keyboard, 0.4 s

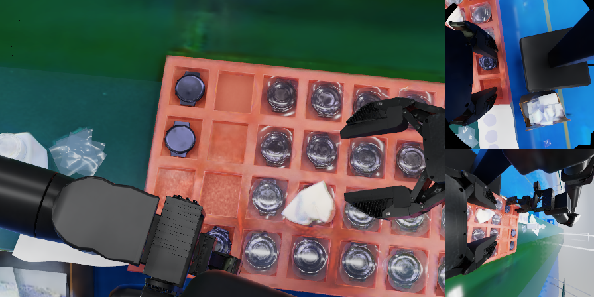R 154 774 152, -85 52 -3, -2 2 100, 73. L -47 922 43, 4 100 -2, -96 4 29, 79. Camera 906, 0 98 22, 100 0 0

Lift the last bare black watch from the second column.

R> d1 r3 s1 j1 x1 L> a1 r9 j1 x3
